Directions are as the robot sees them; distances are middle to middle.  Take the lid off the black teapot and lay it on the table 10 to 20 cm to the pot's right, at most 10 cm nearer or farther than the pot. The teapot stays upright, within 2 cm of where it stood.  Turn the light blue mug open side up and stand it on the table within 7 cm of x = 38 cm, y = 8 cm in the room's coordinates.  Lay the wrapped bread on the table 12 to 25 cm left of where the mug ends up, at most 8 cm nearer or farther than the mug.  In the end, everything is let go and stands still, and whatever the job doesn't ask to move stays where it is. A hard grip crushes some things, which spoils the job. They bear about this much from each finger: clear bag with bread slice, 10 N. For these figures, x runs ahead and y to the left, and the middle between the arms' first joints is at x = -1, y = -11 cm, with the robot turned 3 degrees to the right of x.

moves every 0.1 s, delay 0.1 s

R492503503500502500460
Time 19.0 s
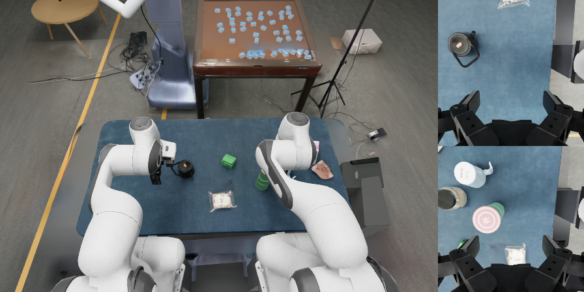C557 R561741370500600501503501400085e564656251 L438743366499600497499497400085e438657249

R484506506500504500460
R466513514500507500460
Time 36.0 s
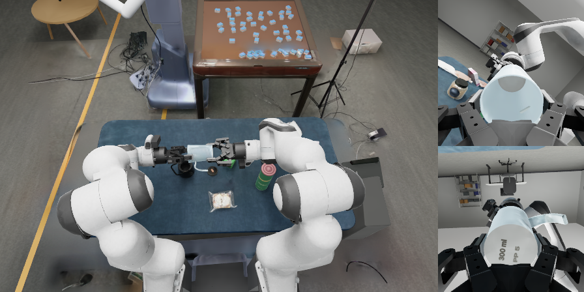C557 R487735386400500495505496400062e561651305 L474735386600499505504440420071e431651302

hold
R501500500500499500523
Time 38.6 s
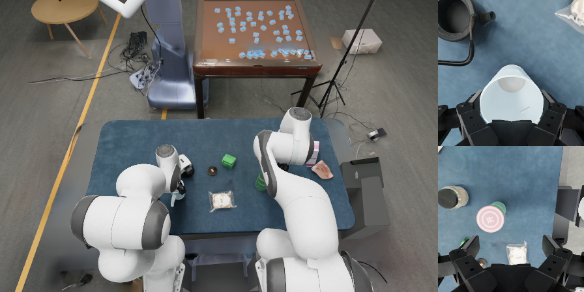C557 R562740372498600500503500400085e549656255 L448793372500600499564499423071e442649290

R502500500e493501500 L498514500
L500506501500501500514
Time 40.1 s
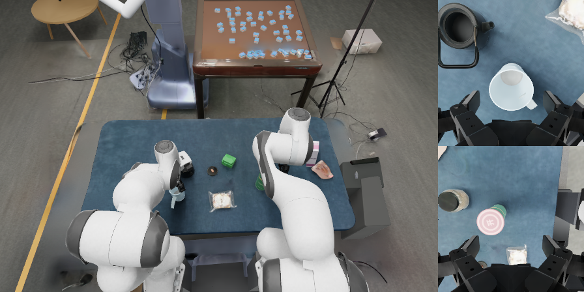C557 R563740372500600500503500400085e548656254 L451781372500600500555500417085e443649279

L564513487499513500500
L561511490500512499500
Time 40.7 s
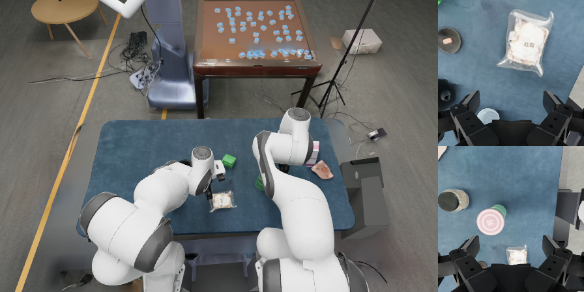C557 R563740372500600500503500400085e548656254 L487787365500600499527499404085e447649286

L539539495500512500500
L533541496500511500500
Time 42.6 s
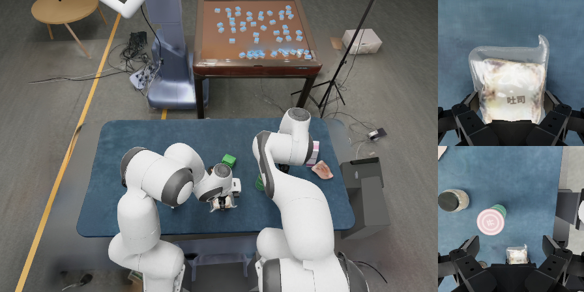C557 R563740372500600500503500400085e548656254 L503817363500600499506499400078e456661324

hold
hold
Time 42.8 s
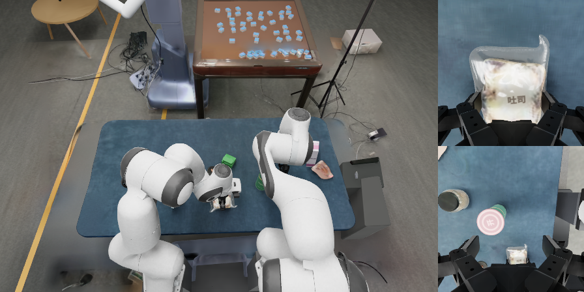C557 R563740372500600500503500400085e548656254 L503816363500600500506500400075e456660323

hold
hold
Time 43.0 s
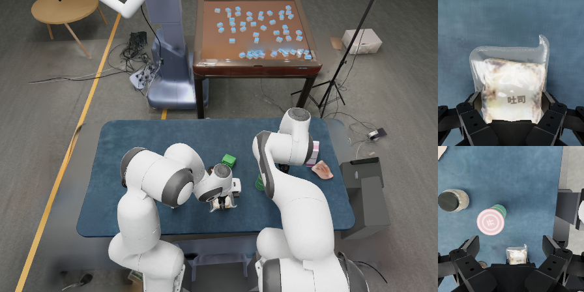C557 R563740372500600500503500400085e548656254 L503816363500600500506500400075e456660324

hold
hold
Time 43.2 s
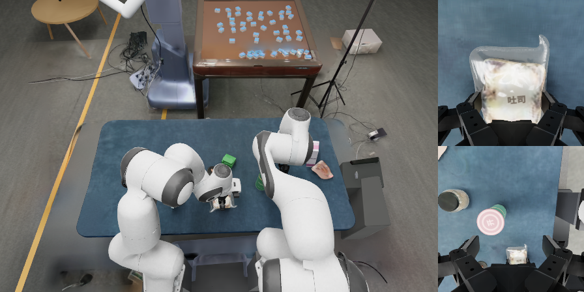C557 R563740372500600500503500400085e548656254 L503816363500600500506500400075e456660324

L500492500
L500483500
L499469499
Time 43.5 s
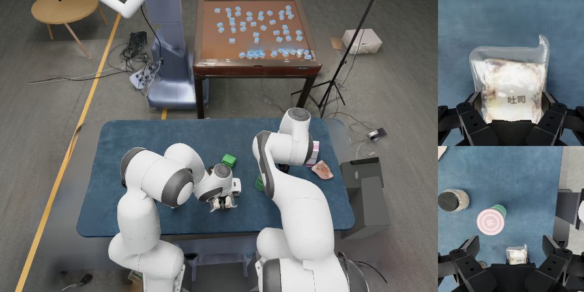C557 R563740372500600500503500400085e548656254 L503815364500600500506500400075e455660322

L498463498
L499470498
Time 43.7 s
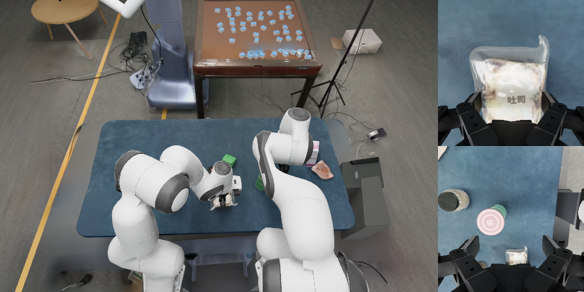C557 R563740372500600500503500400085e548656254 L503809364500600500506500400075e453656316

L499480498
L499492499
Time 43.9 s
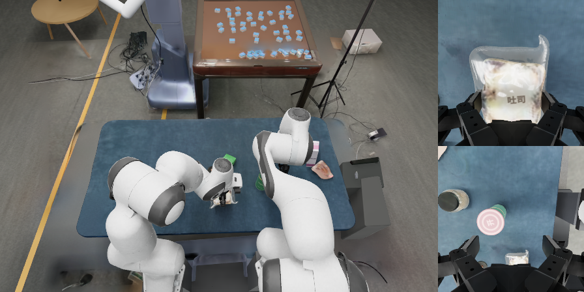C557 R563740372500600500503500400085e548656254 L503803364500600500506500400075e452654310

L499497499
hold
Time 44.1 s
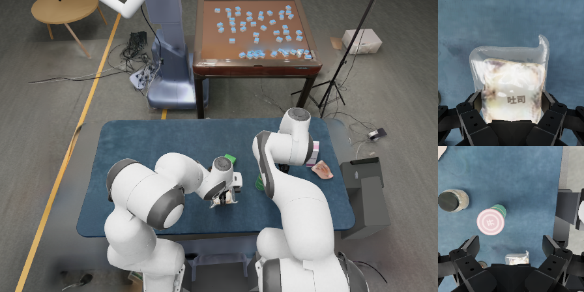C557 R563740372500600500503500400085e548656254 L503802364500600500506500400075e452653308

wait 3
L490492500
L482484501
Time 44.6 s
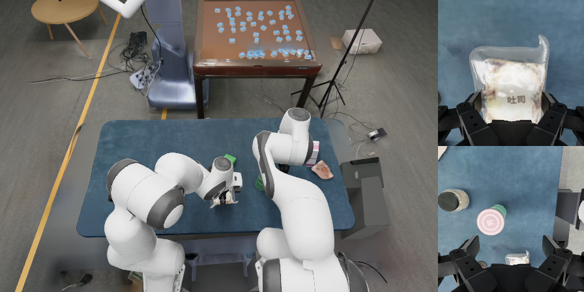C557 R563740372500600500503500400085e548656254 L503801363500600500506500400075e452653307

L465470503
L457462502
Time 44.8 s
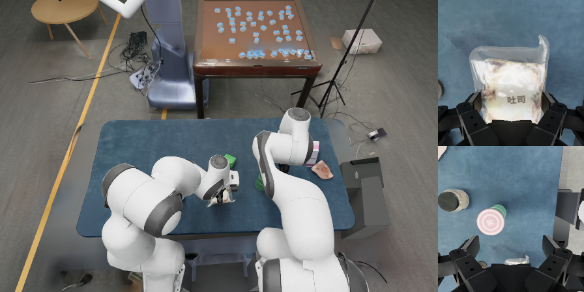C557 R563740372500600500503500400085e548656254 L500799364500600500506500400075e451652304

L447461502
L444465503
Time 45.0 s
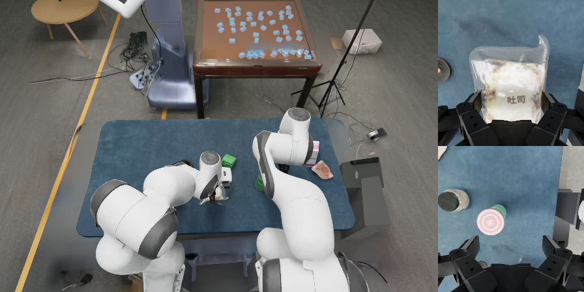C557 R563740372500600500503500400085e548656254 L488789365500600500506500400075e448649288

L440478504
L437485505
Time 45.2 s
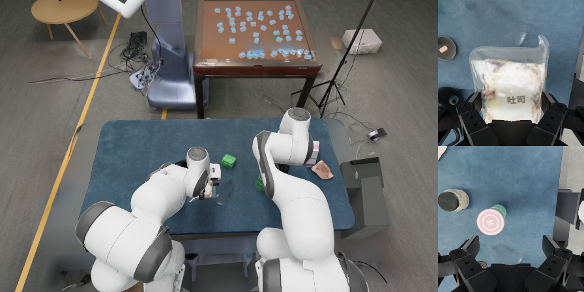C557 R563740372500600500503500400085e548656254 L476783365500600500506500400075e445649277

L434494505
L434497505
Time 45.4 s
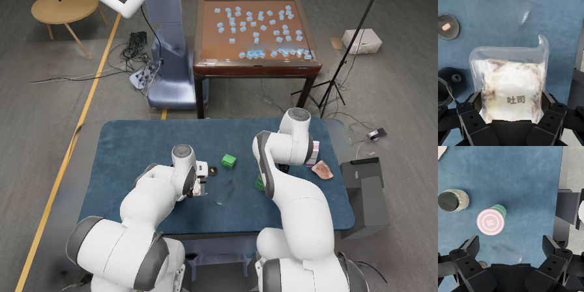C557 R563740372500600500503500400085e548656254 L467781366500600500507500400075e444650272

L434499505
L434500505
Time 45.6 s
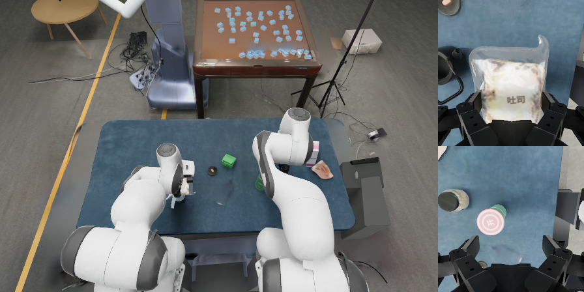C557 R563740372500600500503500400085e548656254 L449780367500600500507500400075e443650270

L434499506
L434500506
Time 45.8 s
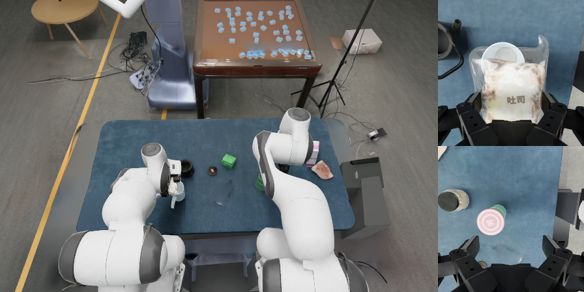C557 R563740372500600500503500400085e548656254 L436780367500600500507500400075e442650271

L435506507
L436512507
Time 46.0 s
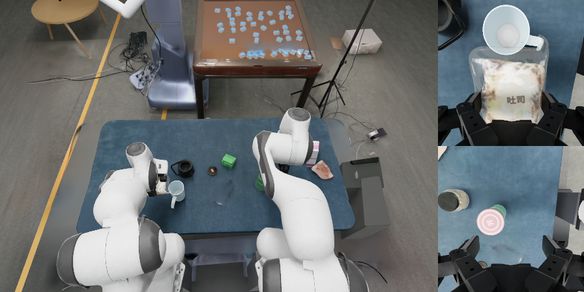C557 R563740372500600500503500400085e548656254 L425780368500600500507500400075e441650272

L450533506
L464550505
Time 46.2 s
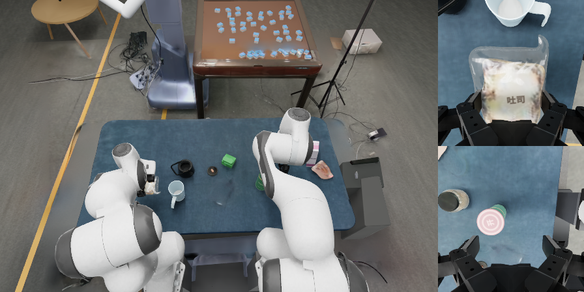C557 R563740372500600500503500400085e548656254 L409783369500600500507500400075e438649281

L486563503
L495563503
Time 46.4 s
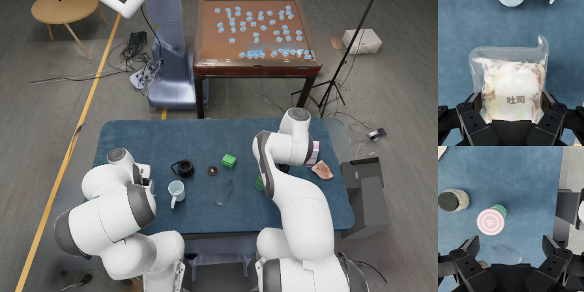C557 R563740372500600500503500400085e548656254 L404791369500600499506499400075e434649291

L500547503
L500536503
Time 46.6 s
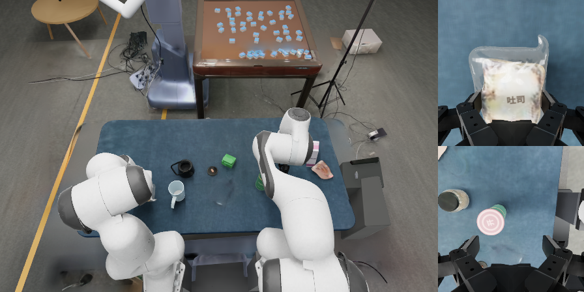C557 R563740372500600500503500400085e548656254 L403807369500600499506499400075e429653309

L499520503
L499513502
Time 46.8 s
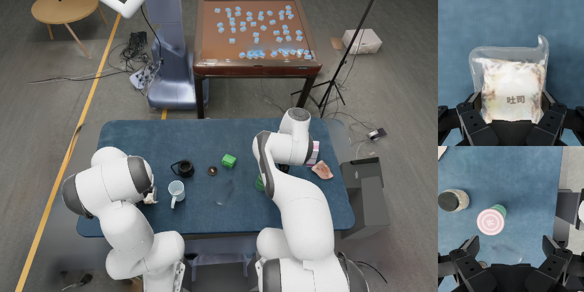C557 R563740372500600500503500400085e548656254 L403814369500600499506499400075e427656317

L499506501
hold
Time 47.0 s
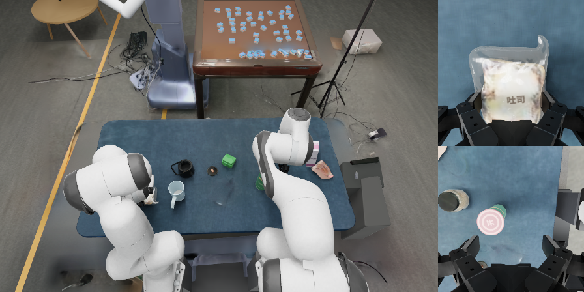C557 R563740372500600500503500400085e548656254 L403816369500600499506499400075e426657319

hold
hold
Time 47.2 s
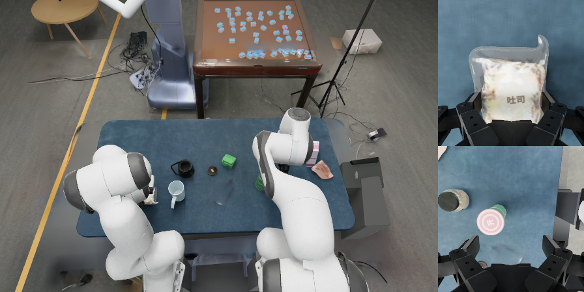C557 R563740372500600500503500400085e548656254 L403816369500600500506500400075e426657320

hold
L500499500500500500510
L500499500500500500510
L500499500500500500507
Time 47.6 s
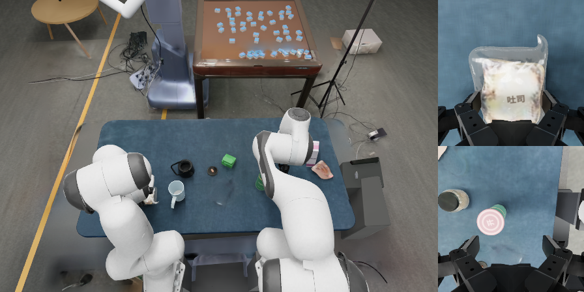C557 R563740372500600500503500400085e548656254 L403816369500600500506500400081e426657320

hold
L500493499
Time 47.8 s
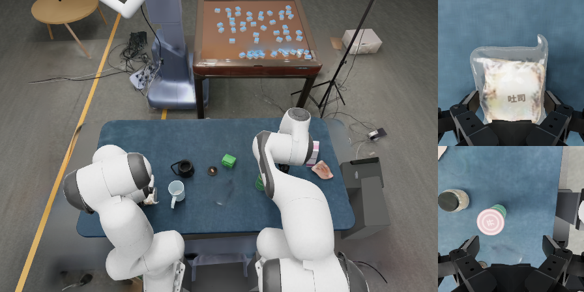C557 R563740372500600500503500400085e548656254 L403816369500600500506500400085e426657320

L500485500
L500476500
